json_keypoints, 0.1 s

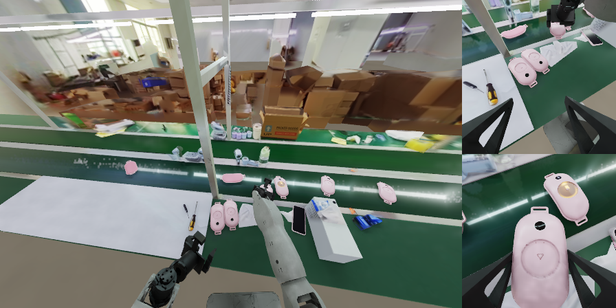R 614 -153 68, 51 -33 -80, -54 -84 0, 88. L 322 178 158, 64 -45 -63, -57 -82 0, 89. Base. Camera 159 59 837, 75 0 -67, -2 -100 -2
{"right": {"points": [552.9, -113.6, 163.3, 643.1, -107.2, 67.6, 584.6, -198.2, 67.6]}, "left": {"points": [244.9, 231.0, 233.2, 290.6, 132.8, 158.2, 352.8, 222.4, 158.1]}, "base": [0.0, 0.0, 0.000]}

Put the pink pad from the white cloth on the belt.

{"right": {"points": [553.0, -113.6, 163.4, 638.1, -114.9, 67.6, 589.5, -190.5, 67.6]}, "left": {"points": [244.8, 230.7, 233.1, 290.6, 132.4, 158.2, 352.8, 222.2, 158.0]}, "base": [8.3, -4.7, 0.005]}
